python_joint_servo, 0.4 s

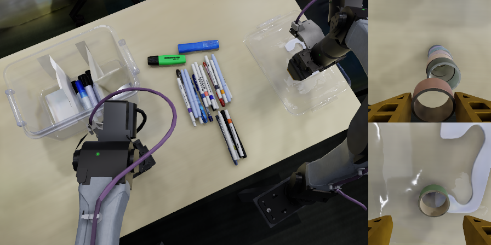R joints -39 101 68 -53 -4 -37, 263 -425 61, 11 1 -99, -2 -100 -2, 62. L joints -31 89 73 -68 -4 -31, 257 91 137, 12 0 -99, 1 -100 0, 35. Camera 129 27 830, 21 -12 -97, -50 -86 0
right.servo_j([-0.677, 1.764, 1.190, -0.919, -0.079, -0.652])
right.gripper.move(0.062)
left.servo_j([-0.533, 1.554, 1.269, -1.183, -0.061, -0.533])
left.gripper.move(0.035)

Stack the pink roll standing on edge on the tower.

right.servo_j([-0.695, 1.773, 1.194, -0.899, -0.094, -0.686])
right.gripper.move(0.061)
left.servo_j([-0.536, 1.554, 1.279, -1.184, -0.067, -0.532])
left.gripper.move(0.000)
